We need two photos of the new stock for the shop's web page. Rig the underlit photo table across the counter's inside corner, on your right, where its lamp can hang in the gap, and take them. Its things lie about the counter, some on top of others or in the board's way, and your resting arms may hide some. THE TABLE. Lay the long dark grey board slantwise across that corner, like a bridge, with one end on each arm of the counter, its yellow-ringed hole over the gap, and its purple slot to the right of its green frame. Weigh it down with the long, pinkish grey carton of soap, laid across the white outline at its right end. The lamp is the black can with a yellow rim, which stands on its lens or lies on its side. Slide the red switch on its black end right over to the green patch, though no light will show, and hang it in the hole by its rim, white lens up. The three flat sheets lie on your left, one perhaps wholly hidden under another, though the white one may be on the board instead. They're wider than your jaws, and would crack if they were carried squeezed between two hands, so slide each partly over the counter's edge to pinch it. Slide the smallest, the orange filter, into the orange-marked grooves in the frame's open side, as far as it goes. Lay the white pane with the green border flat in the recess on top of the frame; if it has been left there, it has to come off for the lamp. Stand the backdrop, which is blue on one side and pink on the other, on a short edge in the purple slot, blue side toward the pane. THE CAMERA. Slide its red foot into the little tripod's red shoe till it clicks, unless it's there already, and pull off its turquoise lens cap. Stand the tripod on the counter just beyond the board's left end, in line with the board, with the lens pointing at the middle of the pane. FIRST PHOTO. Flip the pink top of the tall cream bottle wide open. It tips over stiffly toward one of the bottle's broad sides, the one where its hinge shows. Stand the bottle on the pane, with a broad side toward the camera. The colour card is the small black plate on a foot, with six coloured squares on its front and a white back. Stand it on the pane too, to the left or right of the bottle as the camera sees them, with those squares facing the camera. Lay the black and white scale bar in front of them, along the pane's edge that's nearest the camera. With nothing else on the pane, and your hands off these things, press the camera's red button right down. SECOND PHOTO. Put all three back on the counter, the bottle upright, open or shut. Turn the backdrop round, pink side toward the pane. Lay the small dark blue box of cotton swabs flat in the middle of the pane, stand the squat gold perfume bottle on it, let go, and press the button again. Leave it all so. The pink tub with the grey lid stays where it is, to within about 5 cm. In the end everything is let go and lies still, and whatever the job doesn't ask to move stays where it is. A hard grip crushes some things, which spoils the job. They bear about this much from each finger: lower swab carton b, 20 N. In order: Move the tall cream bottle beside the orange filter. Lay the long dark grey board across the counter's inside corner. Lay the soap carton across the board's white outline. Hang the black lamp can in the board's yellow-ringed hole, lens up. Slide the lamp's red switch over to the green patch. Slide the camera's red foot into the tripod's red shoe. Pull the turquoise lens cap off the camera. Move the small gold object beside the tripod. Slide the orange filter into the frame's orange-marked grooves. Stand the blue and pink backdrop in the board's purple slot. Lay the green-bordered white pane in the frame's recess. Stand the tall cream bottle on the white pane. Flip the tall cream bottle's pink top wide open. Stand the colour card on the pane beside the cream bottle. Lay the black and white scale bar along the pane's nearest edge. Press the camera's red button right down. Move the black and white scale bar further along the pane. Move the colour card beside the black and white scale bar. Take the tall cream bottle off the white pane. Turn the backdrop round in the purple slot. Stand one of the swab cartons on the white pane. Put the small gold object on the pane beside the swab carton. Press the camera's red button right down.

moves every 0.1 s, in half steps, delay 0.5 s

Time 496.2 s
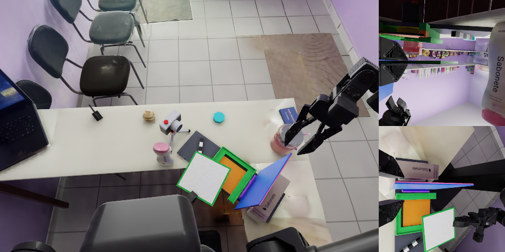C563 R575657315463586464423494563035e600586266 L508711294568487572484401497005e398683208

L521504512503506506495e505504538
L511498507e503502516
L504498504
hold
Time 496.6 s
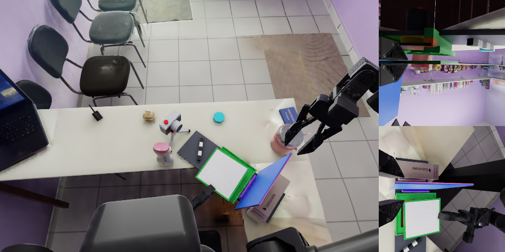C563 R575657315463586464423494563035e600586266 L523716299576498565496400501005e401690225

hold
L502496502
L502496502
hold
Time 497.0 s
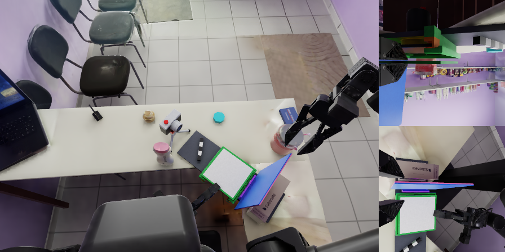C563 R575657315463586464423494563035e600586266 L527717301579500562500400501005e402690232

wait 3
L500504500
L500506500
L500508498
L500508498
L500508498
L500510498
L502508498500498500495
L502508498
L502508496
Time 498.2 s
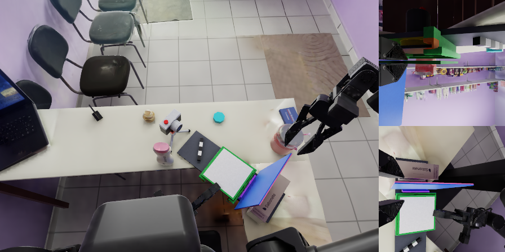C563 R575657315463586464423494563035e600586266 L527718301578500562500400500005e403691232

L500510496
L500510498
L500508498
L500508498
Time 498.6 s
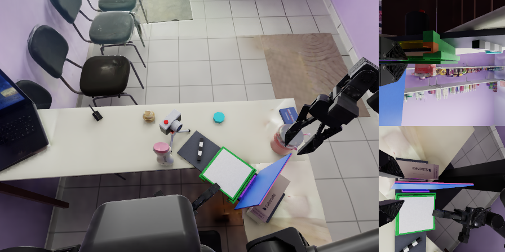C563 R575657315463586464423494563035e600586266 L527719301578500563500400500005e403691232

L498506498
L498504498
L498504498
L498506498
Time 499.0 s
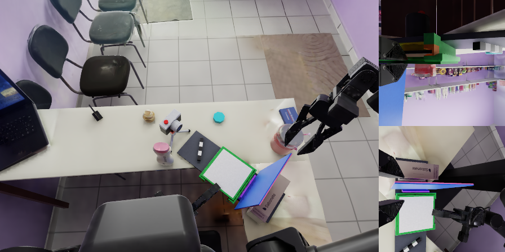C563 R575657315463586464423494563035e600586266 L527720301578499563500400499005e404691232

L498504498
hold
hold
hold
hold
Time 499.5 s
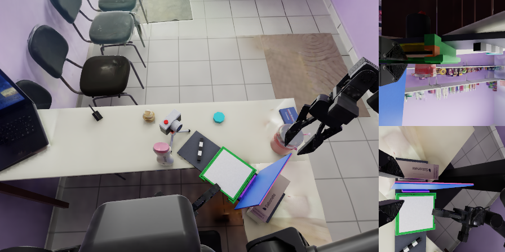C563 R575657315463586464423494563035e600586266 L528721301578499563500400499005e404691232

L500500500500500500514
L500500500500500500505
hold
hold
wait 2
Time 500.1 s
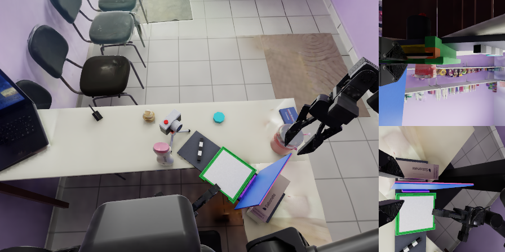C563 R575657315463586464423494563035e600586266 L527721301578500563500400500006e404691232

L498500498
L496500494
L495500492
L496500494
L498500496500500500508
L500500498500500500508
L500498500500500500506
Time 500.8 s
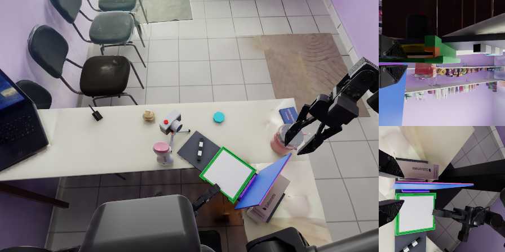C563 R575657315463586464423494563035e600586266 L527721301578499563500400500010e404691232

hold
hold
hold
hold
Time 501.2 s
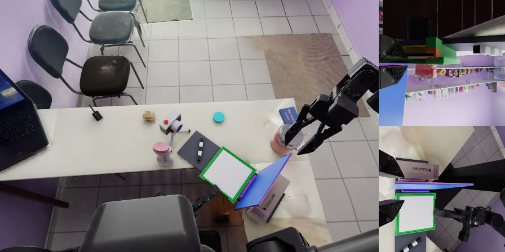C563 R575657315463586464423494563035e600586266 L526721300578500563500400500013e403691231

L502500502
L504500504
L506500505
L504500506
L507498507
L507498507
L509498507
L506500505
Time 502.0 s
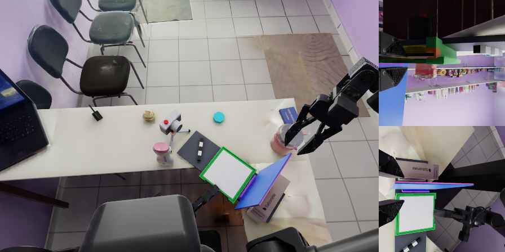C563 R575657315463586464423494563035e600586266 L527721300578500563500400500017e403691231

L503498506
L503498506
L502498504
L502498504
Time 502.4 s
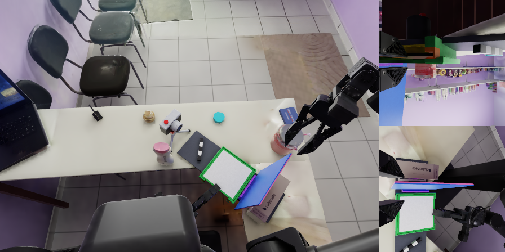C563 R575657315463586464423494563035e600586266 L527721301578500563500400500017e404691232

L502498504
L502498504
L502498504
hold
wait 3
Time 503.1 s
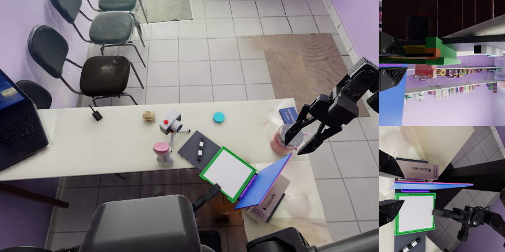C563 R575657315463586464423494563035e600586266 L528721301578500563500400500017e404691232

L494498495
L487498491
L485502487
L485508485
L487506485
L487506487
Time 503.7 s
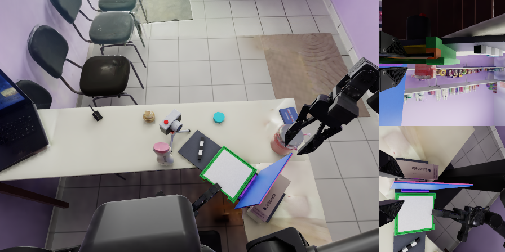C563 R575657315463586464423494563035e600586266 L528721301578500563500400500017e404691232

L487506487
L489506487
L491506487
L491506487
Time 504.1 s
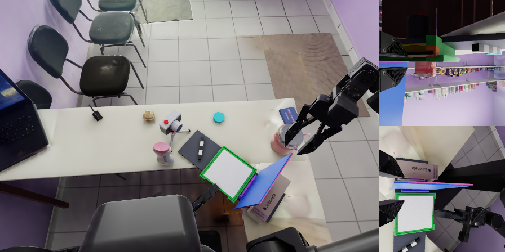C563 R575657315463586464423494563035e600586266 L526720300578499563499400500017e403691232

L491506487
L491506487
L491506487
L491506489
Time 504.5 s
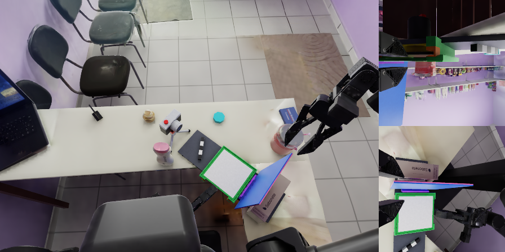C563 R575657315463586464423494563035e600586266 L524720299578499563499400500017e401690231

L491506489
L491506487
L491506487
L491506487
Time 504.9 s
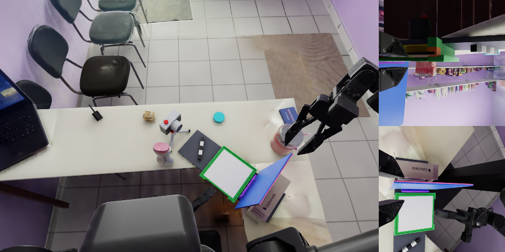C563 R575657315463586464423494563035e600586266 L523720298578499563499400500017e400690230

L491506489
L493506491
L495506492
L497506492
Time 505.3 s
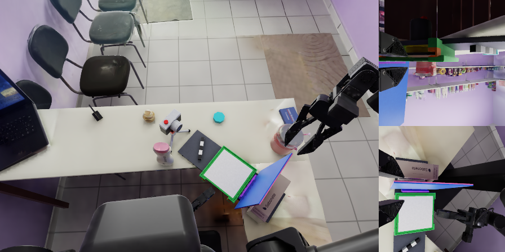C563 R575657315463586464423494563035e600586266 L522720297578499563499400500017e399689229

L497506492
L497504494
hold
hold
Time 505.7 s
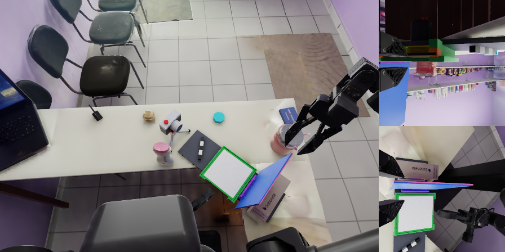C563 R575657315463586464423494563035e600586266 L521720297578499563499400500017e398689229

hold
hold
L486490503510504501500e486494505
L450470506537514505500e451478516
